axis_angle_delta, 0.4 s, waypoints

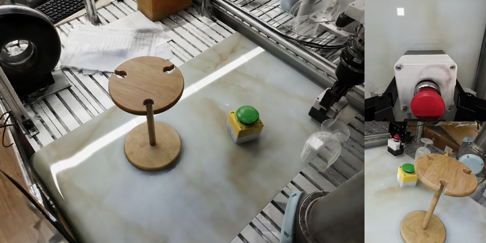R 290 -290 62, 0 0 -100, -1 -100 0, 71. Camera 154 404 718, 44 -41 -80, -66 -75 2

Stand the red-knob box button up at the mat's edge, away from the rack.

position: -0.1 -0.2 -0.9; rotation: -0.53 -0.43 -0.73 0.1; gripper: 3.1
